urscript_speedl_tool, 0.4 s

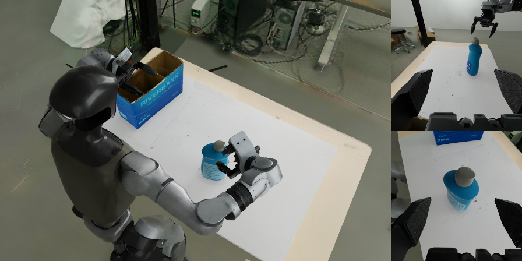R 98 879 520, -45 62 64, 81 -1 58, 82. L -147 827 752, 89 17 -43, -43 -1 -90, 82. Camera 1083, 0 82 57, 100 0 0

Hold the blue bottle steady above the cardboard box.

speedl(in_tool([-0.005, 0.011, 0.099, 0.50, 0.06, -0.37]), a=5) # right
rq_move(0) # right
speedl(in_tool([0.000, 0.000, 0.000, 0.00, 0.00, -0.01]), a=5) # left
rq_move(0) # left
